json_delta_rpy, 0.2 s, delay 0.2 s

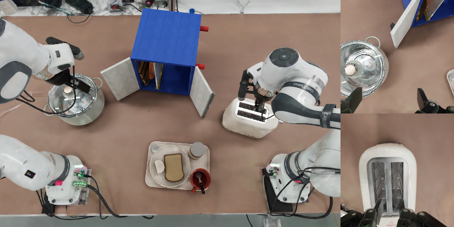R 253 -358 222, 2 -19 -98, 95 -29 7, 28. L 265 363 371, 16 -7 -98, -41 -91 0, 85. Camera -89 23 1036, 35 0 -94, -1 -100 0

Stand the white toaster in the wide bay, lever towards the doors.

{"right": {"position": {"x": -0.7, "y": -0.9, "z": -6.6}, "rotation": {"roll": 0.0, "pitch": 0.0, "yaw": -0.2}}}
